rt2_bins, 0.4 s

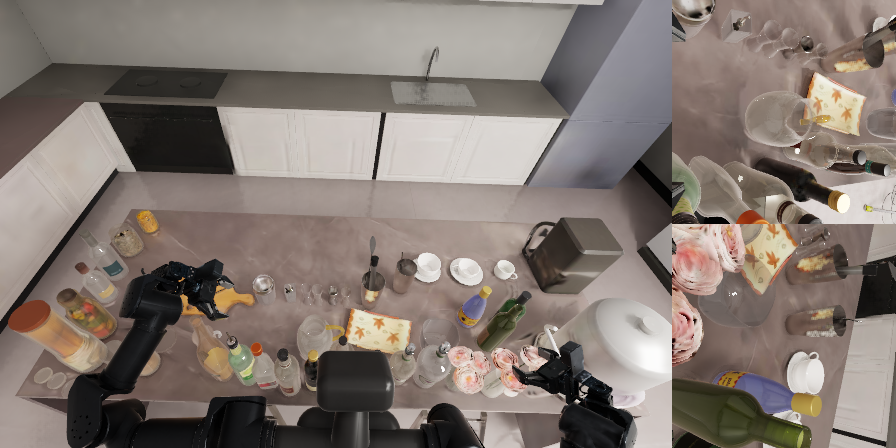R 251 -532 259, 71 41 -57, 49 -87 -3, 107. L 360 352 343, 6 -61 -79, -100 -7 -3, 92. Camera -115 47 1241, 67 -1 -74, 2 -100 3

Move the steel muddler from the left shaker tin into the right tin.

0 128 128 128 128 128 128 0 136 161 113 116 123 154 32
